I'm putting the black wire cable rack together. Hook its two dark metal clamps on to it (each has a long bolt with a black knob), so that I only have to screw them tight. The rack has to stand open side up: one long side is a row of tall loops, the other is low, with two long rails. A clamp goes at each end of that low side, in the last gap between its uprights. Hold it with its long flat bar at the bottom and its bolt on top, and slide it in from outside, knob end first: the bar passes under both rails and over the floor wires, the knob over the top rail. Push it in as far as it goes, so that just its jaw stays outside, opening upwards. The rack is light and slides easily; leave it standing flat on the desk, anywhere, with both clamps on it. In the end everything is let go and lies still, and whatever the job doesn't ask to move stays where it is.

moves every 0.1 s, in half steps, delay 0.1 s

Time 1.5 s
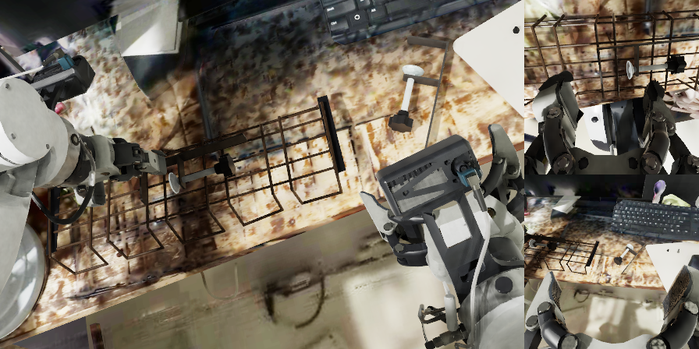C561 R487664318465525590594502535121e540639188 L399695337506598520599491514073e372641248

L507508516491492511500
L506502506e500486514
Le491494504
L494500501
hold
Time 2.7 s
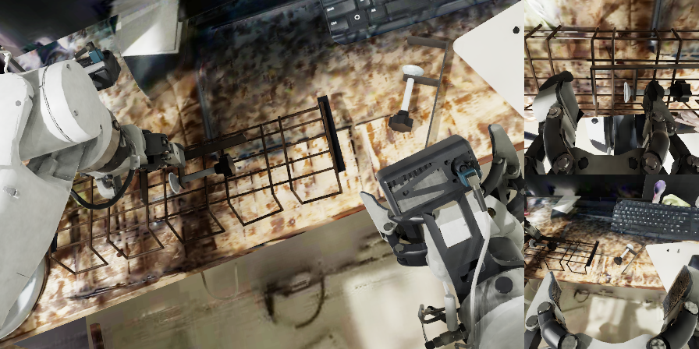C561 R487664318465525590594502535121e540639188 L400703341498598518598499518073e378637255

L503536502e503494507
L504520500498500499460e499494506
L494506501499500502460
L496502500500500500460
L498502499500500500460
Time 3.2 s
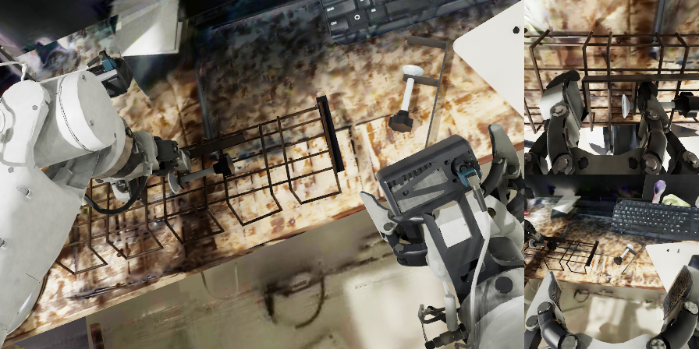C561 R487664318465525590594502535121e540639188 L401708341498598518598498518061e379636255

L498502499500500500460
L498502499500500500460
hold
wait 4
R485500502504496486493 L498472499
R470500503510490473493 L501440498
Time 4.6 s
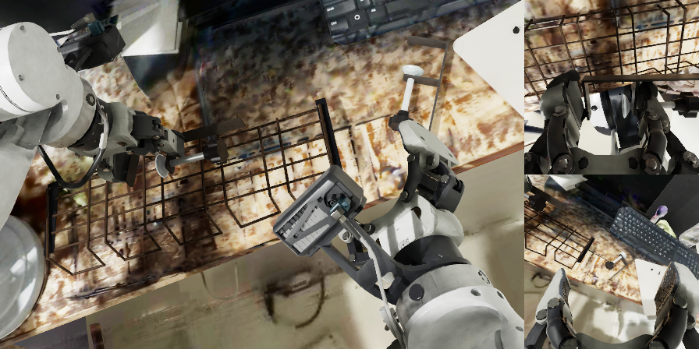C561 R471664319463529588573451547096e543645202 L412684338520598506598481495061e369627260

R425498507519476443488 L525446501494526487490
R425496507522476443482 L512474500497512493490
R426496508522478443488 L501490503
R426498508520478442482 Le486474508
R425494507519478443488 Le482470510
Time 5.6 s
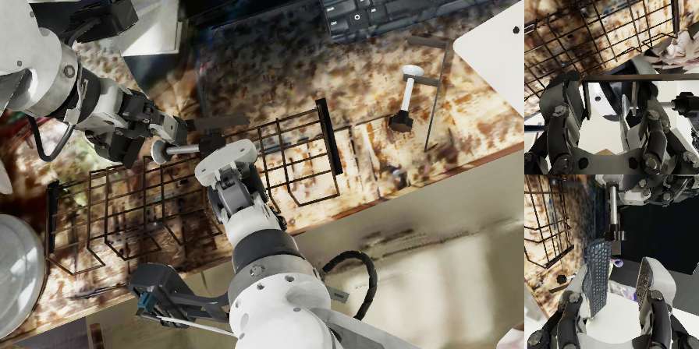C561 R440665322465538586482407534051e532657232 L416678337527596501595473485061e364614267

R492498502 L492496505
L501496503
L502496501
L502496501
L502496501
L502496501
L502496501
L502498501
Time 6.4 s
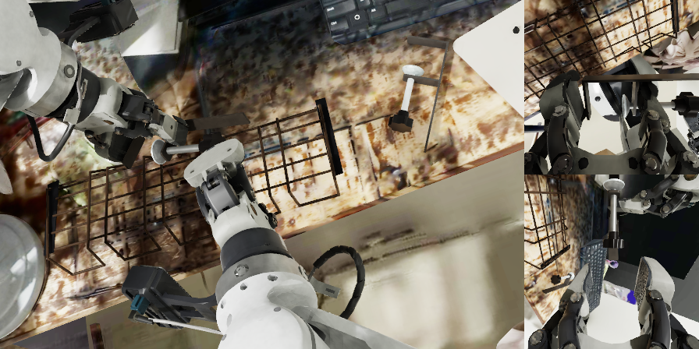C561 R439665322465537586481407533051e530658235 L415677338526597501596475485061e363612267

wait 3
R489508517502498501500
R476518535505496503500
R478520543
R482518541
R490508524500500500460
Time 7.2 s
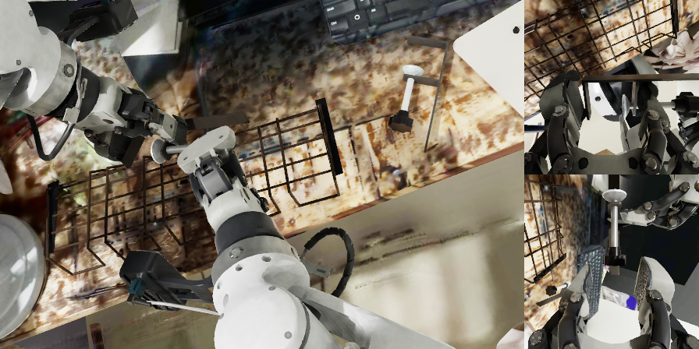C561 R434668329462535586482406530051e528658238 L415677338525597501596475485061e363612267

R496502510500500500460
R499500502500500500462
R500498500500500500473
R500498500500500500473
R500498500500500500473
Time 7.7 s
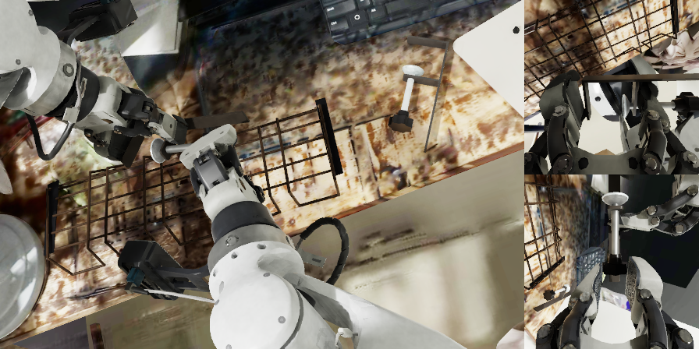C561 R434669330463535586482407530028e527658239 L414677338525597501596475485061e363612267

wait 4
L500500500500500500515
L500500500500500500515
L500500500500500500513
hold
hold
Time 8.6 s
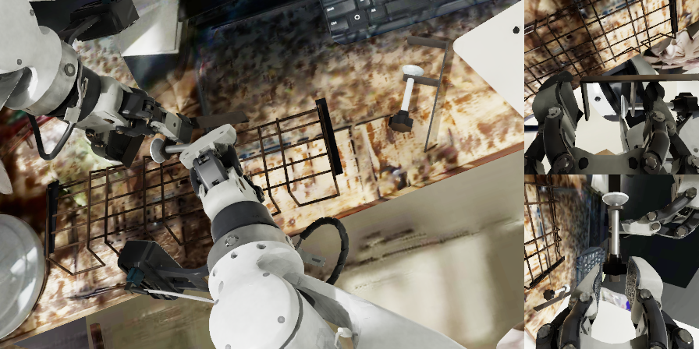C561 R434669330463535586481407530027e527658239 L415677338526597501596475484074e363612267

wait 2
L490470501
L483440501
L481428504
L483434504e474452505
R519506512491508511490 L490462501e481456504
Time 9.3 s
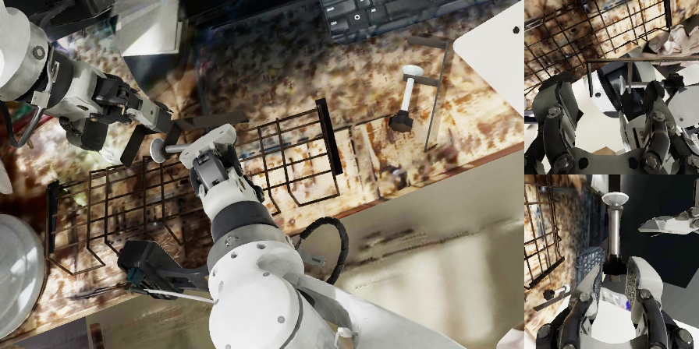C561 R434669330463535586481407530027e526658238 L413665337527596500595473485074e359607268

R536512525483518523490 L488486504
R561520538475530532490 L494502501
R574530544468536539490
R584534550466538543490 L499514494515496502500e466488486
R584534550466540543490 L500528488528492504500e440500467
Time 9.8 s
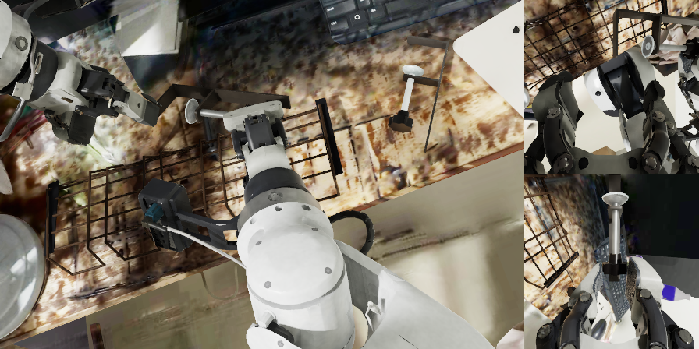C561 R448673340471544585520416551027e522660234 L412664338526596506596475486074e354605265

R586534551464540543490 L494550472543490510500
R584534550464540543490 L501562465553486510500
R588532552466540543490 L506572452554488508500
R583528552465540544490 L507572450557486507500
R585528553465540544490 L508574449557486507500
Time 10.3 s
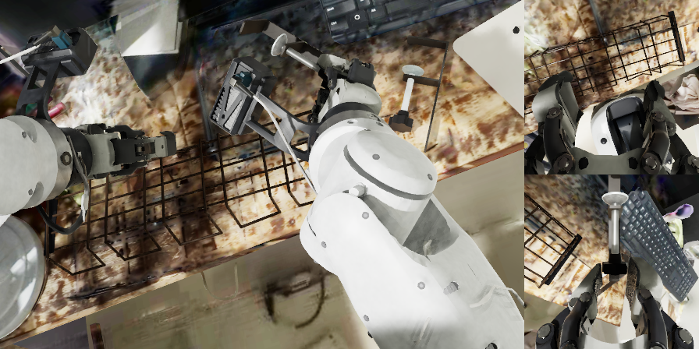C561 R468681352478561576567452557027e512661234 L410677334513582555599490491074e343617250

R584526555467540545490 L511578445555486506500e509614402
R580526553469538542490 L508580446555484506500e533624391
R574524551470536540490 L509584444553482505500
R556516539476528530490 L508586446553482505500
R541510528483520523490 L501588449553480505500
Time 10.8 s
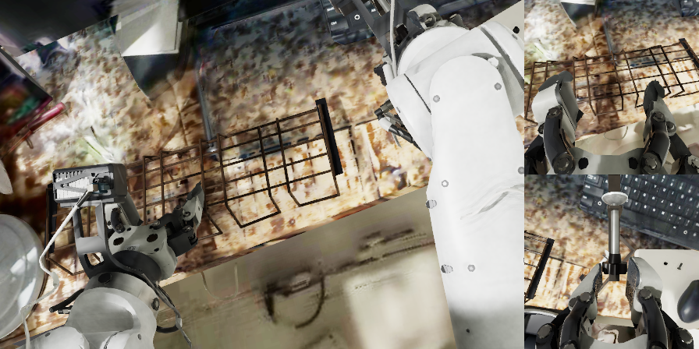C561 R487687364477572565592495539027e503660244 L412691326498538592600499502074e352642226

R518506513493508512490 L500586451548482506500
R507504504 L498582454545482507500e645560416
R497504501 L495564466535484505500e629538448
L490560470520486503500
L493528489510492504500
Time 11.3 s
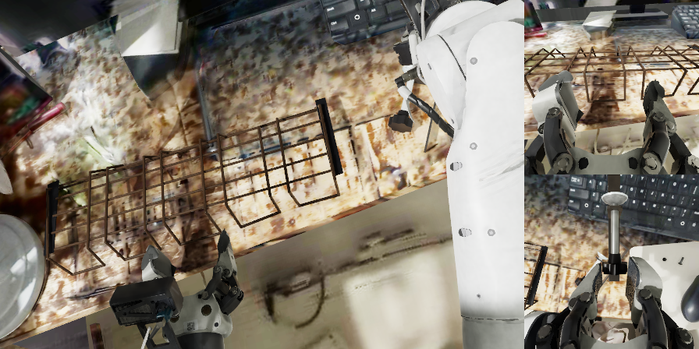C561 R489687365476573564594501535027e501659248 L412705317485499599599500515074e376656209

L498516496
hold
hold
hold
hold
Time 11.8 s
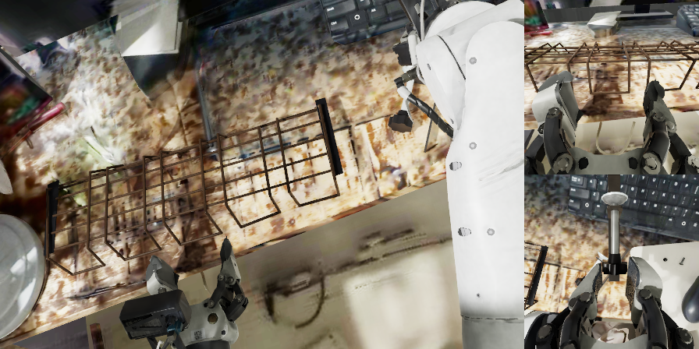C561 R489688365475573564594501535027e501659248 L412707316484499599599501516074e382657210

hold
L494504517503500499500
L488508535
L485506543
L489502540
L494500536
L495500535
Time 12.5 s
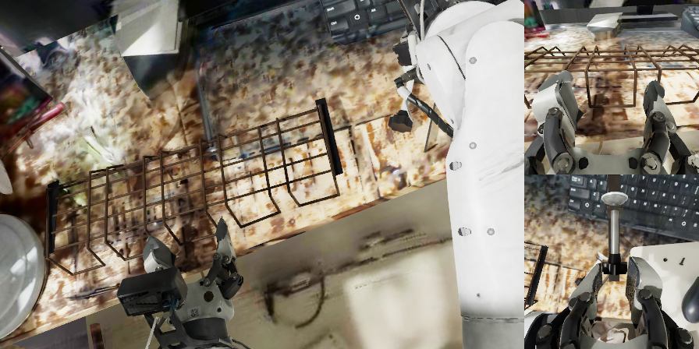C561 R489688365475573564594501535027e502659248 L410709325484498599599500516074e384656215

L496500521500500500460
L497500508500500500460
L500500500500500500460
L500500500500500500460
L500500500500500500460
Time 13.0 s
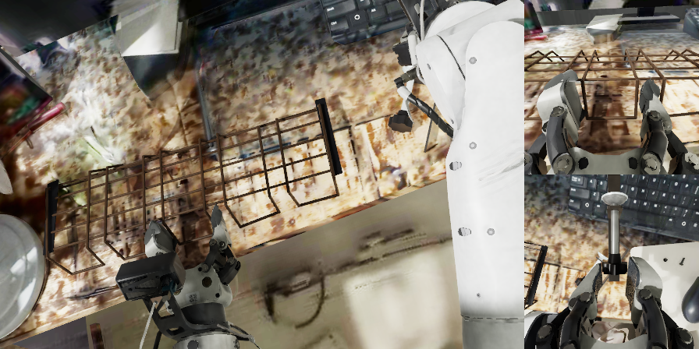C561 R489688365475573564594501535027e502659248 L409709328484498599599500516065e384656218

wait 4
L502478501
L503456502
L506444501
L509444501
L506466501
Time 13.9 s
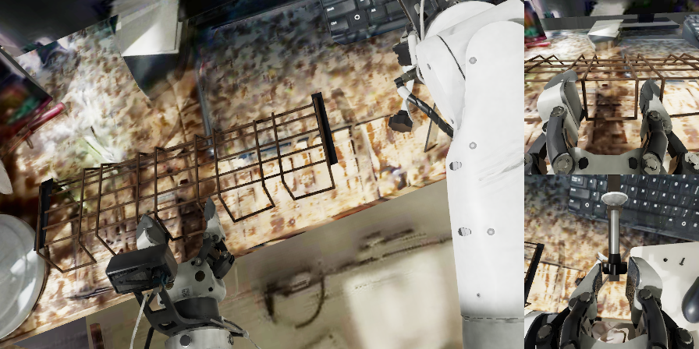C561 R489688365475573564594501535027e502659248 L409702328483499599599500517065e380656216

L504482500
L502494501
L502494501
L502496501
L502496501
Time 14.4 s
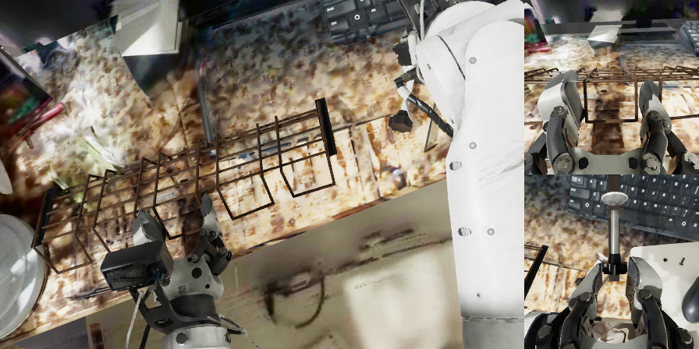C561 R489688365475573564594501535027e501659249 L410699328484498599599500516064e379656215

L502496501
L502496501
L502496501
L502496501
L500496500
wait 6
R472504506498496499490 L500522500
R448508512495490497490 L500544500
R409512521494484494490 L498556499
R390514526493480493490 L497556498
R373514529493478493490 L497536498496498500514
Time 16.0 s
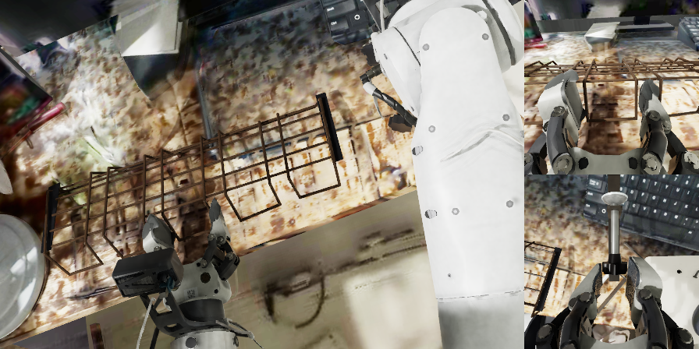C561 R474691369472577558589499545027e498656255 L411706328484496599599500516063e383656216

R377514531494478494490 L496518500496498500514
R375518530494478494490 L499506476497500498513
R379522528493478493490 L504500453
R406538522494484494490 L507500443
R436554516496490495490 L510494450
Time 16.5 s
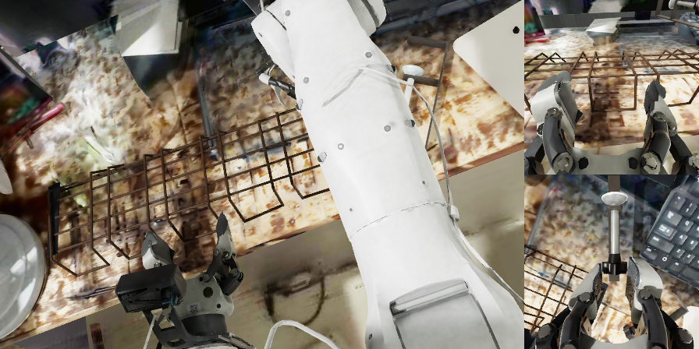C561 R445697376467581549580497560027e490648269 L411706322484497599599500516076e383656213

R472564504496494495490 L506498471e498502466
R488554500 L501506487e507502481
R498530499 L493510496
R503510499 L498506499
L501506498
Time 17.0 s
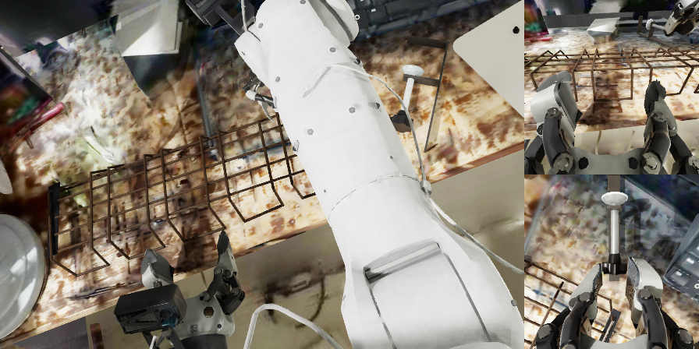C561 R441707376467582546578496562027e488643273 L412705318484497599599500516076e382657208

L499508497
L499508497
L499508497
L499508497
L499508497
L499506497
L500504500
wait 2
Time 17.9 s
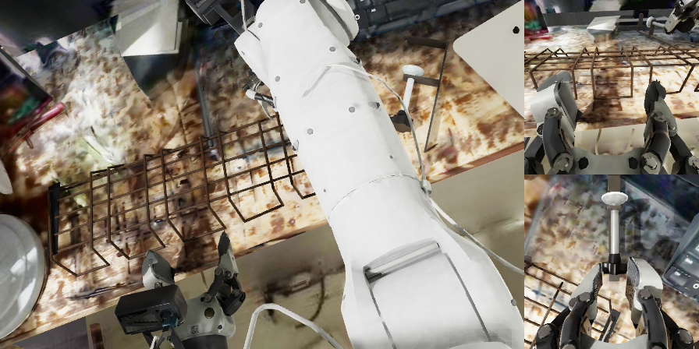C561 R441707377467582546578496562027e488643274 L412705318484498599599500516076e382657208

R500506500
R500512500
R500514500
R501512498
R500510500
R499512497
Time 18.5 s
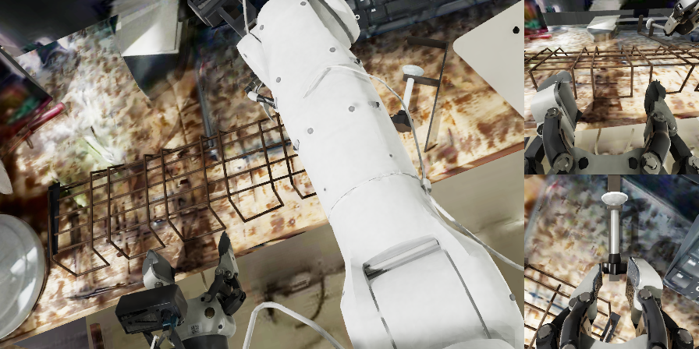C561 R441709377467582547578496562027e488643274 L412706318484498599599499516076e382657208

R499512497
R499512497
R502514497
R501516494
R500500500500500500490
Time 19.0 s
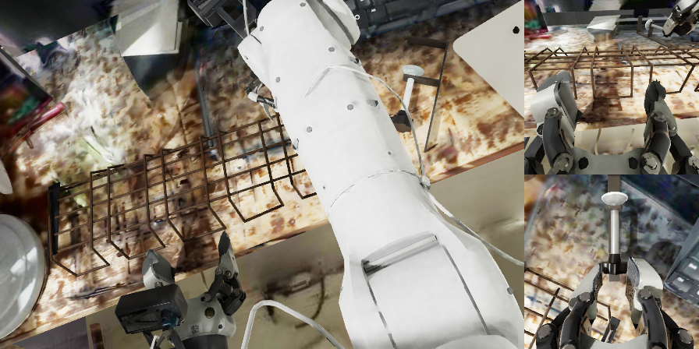C561 R441709378467581548578496562027e488642275 L412706318484498599599499516076e382657208

R500500500
hold
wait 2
R499502497500500500520 L500492504490508508500
R498502499500500500520 L500484512481516516500
R506482490500500500517 L497468517474526524494
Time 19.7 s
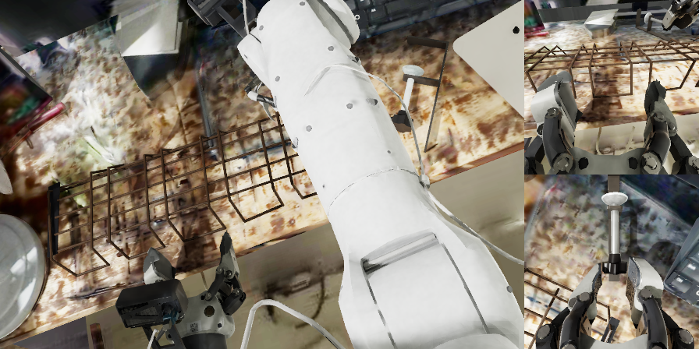C561 R441709378467581548579496562042e488643274 L411706319489506599599506511076e374655209

R514464478 L502462520467532527494
R520442472 L500456523463536529491e382450537
R525432468 L500456526462538531494e401444545
R552430469 L495462527461536532492
R578438469 L494462529461536532495
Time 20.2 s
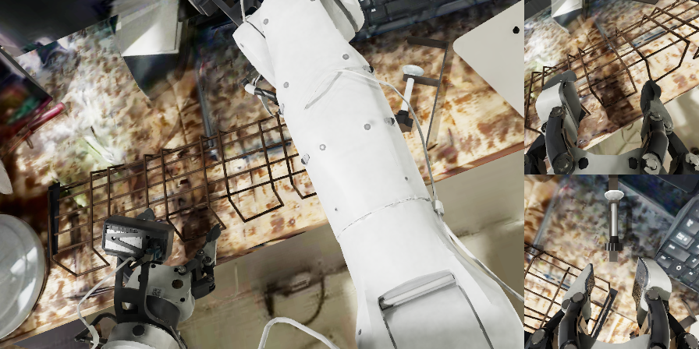C561 R446694372466581547578496562045e491649267 L411700324512543589592528474065e350644219

R601448474 L496466528462538531492
R606450474 L494470532461538532495
R602456476 L492476532461536532492
R595460477 L490478534463534533495
R573470482 L490486534463534533492
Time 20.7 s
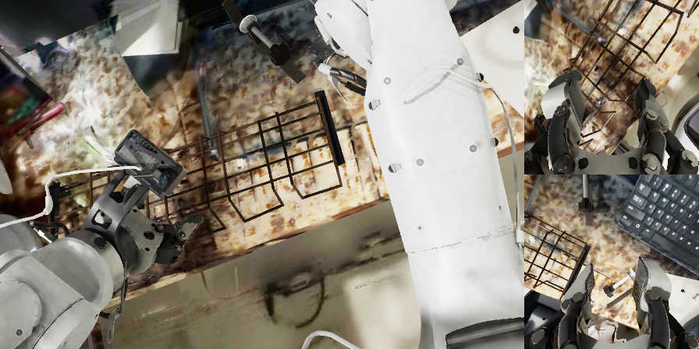C561 R470681366466581547578496562045e500653262 L410697329520579559567533433054e343630239

R555478487e541506495 L492492535461536532494
R527492491e534502498 L490496534459534531492e560470585
R513502494 L490500534461532532495e577470584
R499506494 L494504532463530529494
R500506496 L492506528466528528500
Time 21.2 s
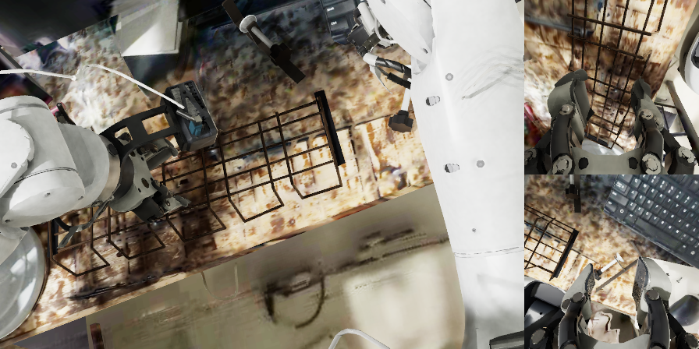C561 R477678365467581548579496562045e506654261 L409697334510597523536518409045e355622257

R500506496e523500500 L491506522475520522500
R500504496e529498502 L494506517481514516500
R504506498 L492506509490506508500
R501504498 L497502505e509486508
R499504497 L496502500e495490504
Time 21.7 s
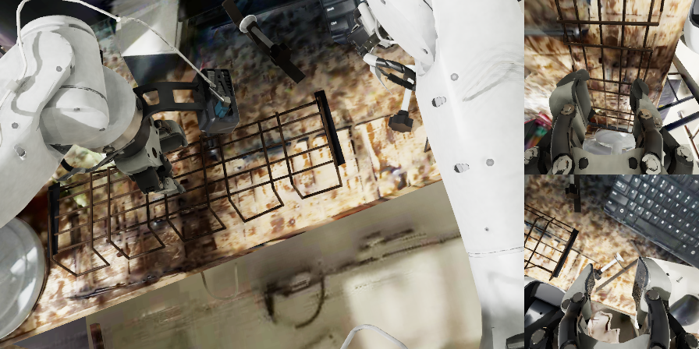C561 R477678365467581548579496562045e509654261 L409699337499600504521505402043e372616268

R499504497 L492500502
R499506497 L494500501
R499506497
R499504497
R501504498
R501504498
R499504497
R499504497
R501504498
R501504498
R499504497
R499504497
R501504498
R501504498
R499504497
R499504497
R501504498
R501504498
R499504497
R499504497
R501504498
R501504498
R499504497 L503522499
R499504497 L506542501
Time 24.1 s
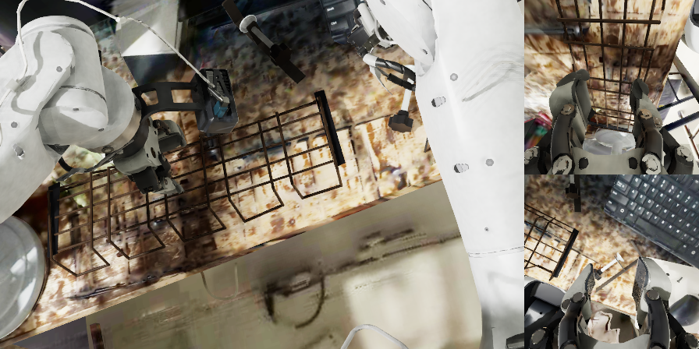C561 R477678364467581548579496562045e509654261 L408699338498600505521506402043e372616269

R501504498 L507550497498502499500
R501504498 L507546497
R499504497 L502542497
R499504497 L504538498
R501504498 L504522498499502502460
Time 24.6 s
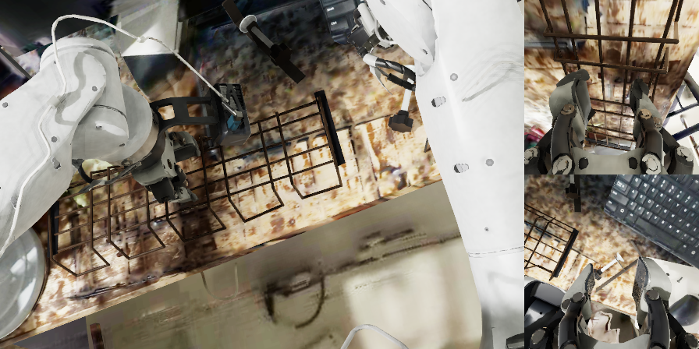C561 R477678364467581548579496562045e509654261 L409710339499600505521505402043e377618268

R501504498 L502508497499502502460
R499504497 L505500496500502500470
R499504497 L501500498500500500472
R501504498 L501498498500500500472
R501504498 L501498498500500500472
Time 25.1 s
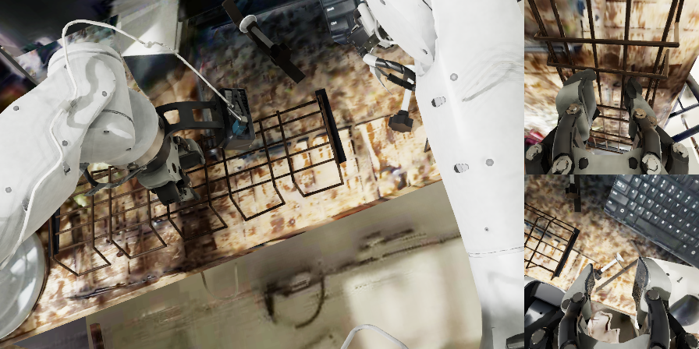C561 R477678364467581548579496562045e509654261 L409711338498600505520505402030e379618268

R499504497
R499504497
R501504498
R501504498
R499504497
R499504497
R501504498
R501504498
R499504497
R499504497
R501504498
R501504498
R499504497
R499504497
R501504498
R501504498
R499504497
R499504497
R501504498
R501504498
R499504497
R499504497
R501504498
R501504498
R499504497
R499504497 L500500500500500500514
R501504498 L500500500500500500508
R501504498 L500500500500500500506
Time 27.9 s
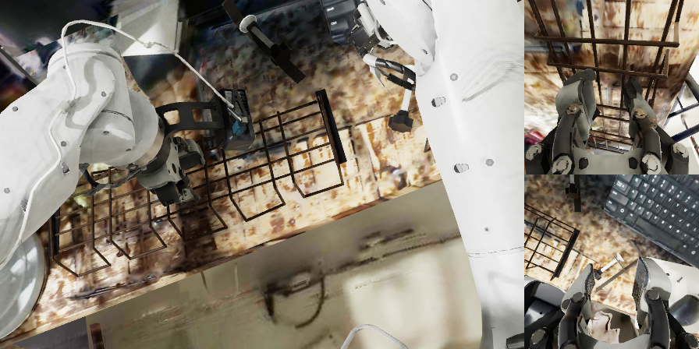C561 R477678364467581548579496562045e509654261 L409710338499600505520505402034e379619268

R499504497
R499504497
R501504498
R501504498 L502506501
R499504497 L503510502
R499504497 L506508499500502500463
R501504498 L504504498498502499463
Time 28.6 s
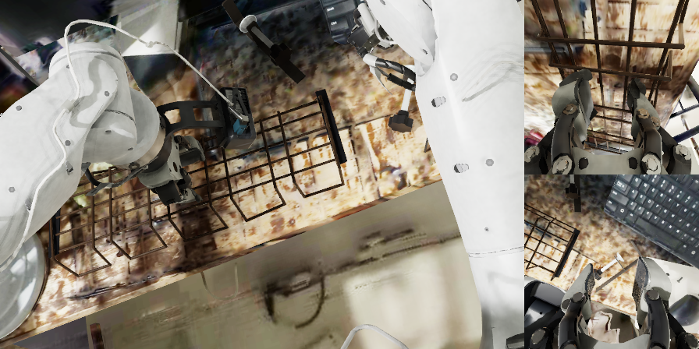C561 R477678364467581548579496562045e509654261 L409711339498600506520506402029e380618268

R501504498 L501504494498500499472
R499504497 L500504496500500500472
R499504497 L500504496500500500472
R501504498 L500504496
R501504498 L500504496
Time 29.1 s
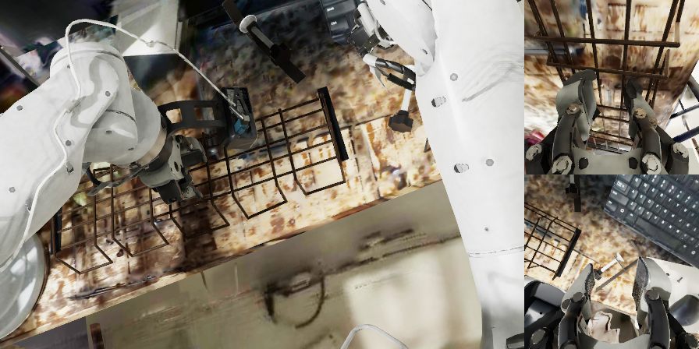C561 R477678364467581548579496562045e509654261 L409711339499600506520506402030e380618269

R499504497 L500504496
R499504497 L500504496
R501504498 L500504496
R501504498 L499504497
R499504497 L499504497
R499504497 L499504497
R501504498 L499504497
R501504498 L499504497
R499504497 L499504497
R499504497 L499504497
L499504497
L499504497
R501504498 L499504497
L499504497
L499504497
L499504497
L499506497494500499514
L499506497489500498510
L499506497491500499508
L500500500500500500500
L500500500500500500500
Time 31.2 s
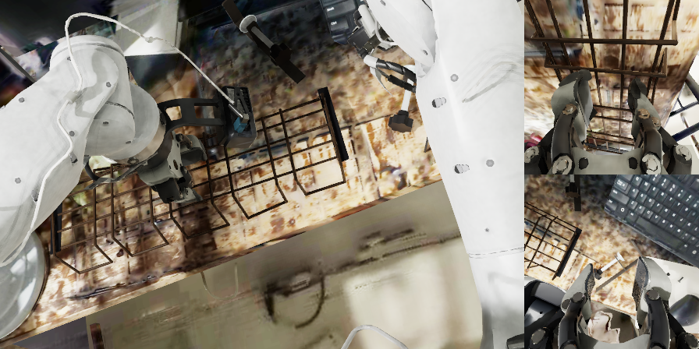C561 R477678364467581548579496562045e509654261 L410711339499600503519503402038e383618269

L500502496
hold
hold
hold
hold
L500500500500500500462
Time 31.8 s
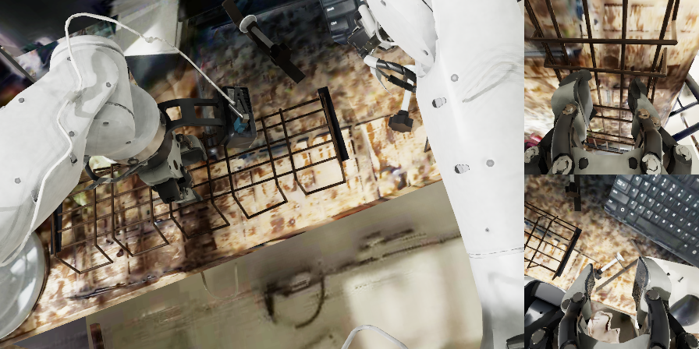C561 R477678364467581548579496562045e509654261 L410711338499600502519502402038e383618269

L500500500500500500462
L501498498500500500471
L500498500500500500472
L500498500500500500472
L499476502503500499490
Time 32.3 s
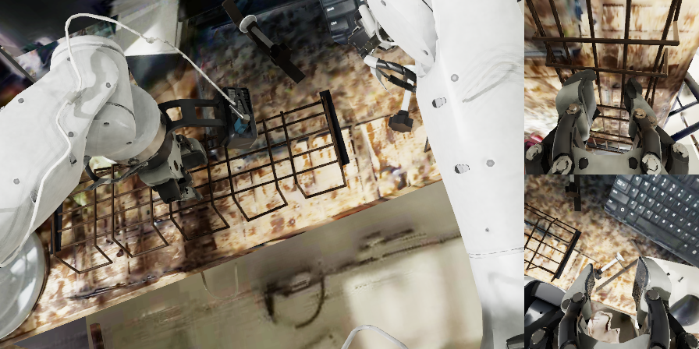C561 R477678364467581548579496562045e509654261 L410711338499600502519502402030e380618269

L499454502507500500490
L500444507509500501490
L504444509509502501490
L506464509506502499490
L502484508
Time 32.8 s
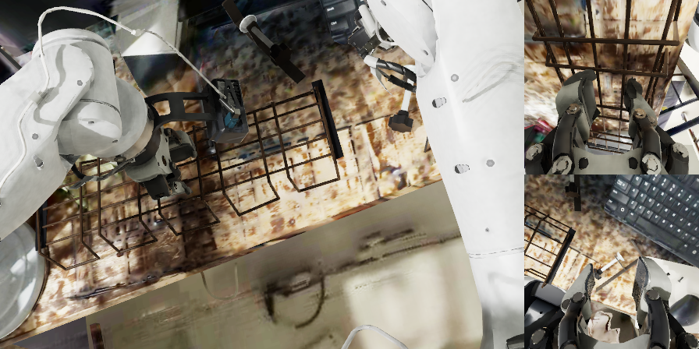C561 R477678364467581548579496562045e509654261 L410702337498600506518506402030e373617268

L500494507
L499494506
L499494506
L501492506
L501492506
L500494507
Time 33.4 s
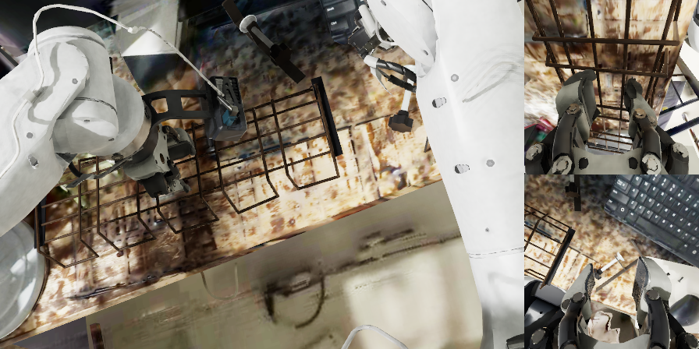C561 R477678364467581548579496562045e509654261 L410701337499600506518506402030e372616268

L500494507
L500494507
L501492506
L501492506
L501492506
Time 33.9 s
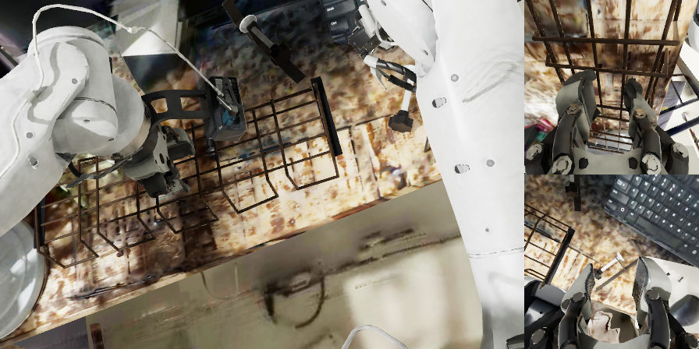C561 R477678364467581548579496562045e509654261 L410701337499600506518506402030e372616268

L500494507
L500494507
L500494507
L503492507
L503492507
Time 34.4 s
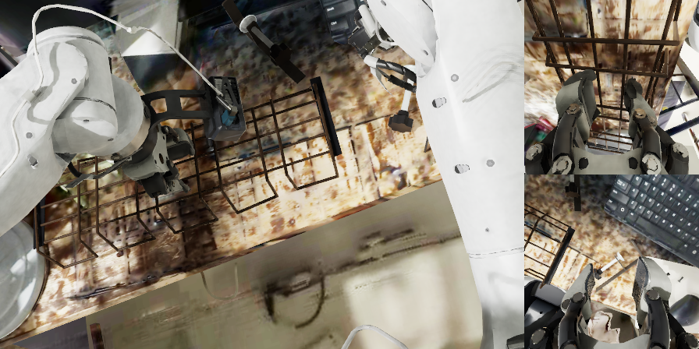C561 R477678364467581548579496562045e509654261 L409701338499600506519506402030e372616268

L502494504
L502496504
L502496504
L500496504
L502496504
L502496504
L502496504
L502466504504500498490
L503438502507500493490
L509416501520498472490
Re524498503 L513412494530496455490
